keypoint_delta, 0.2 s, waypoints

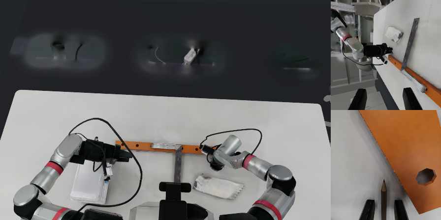R 263 1339 310, 0 100 0, 56 0 83, 26. L -177 1110 282, 92 37 -10, -37 93 -6, 49. Camera 1352, -1 91 42, 100 1 0

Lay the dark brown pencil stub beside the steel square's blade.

R499499500516500521487500479 L501500500498504500501496500
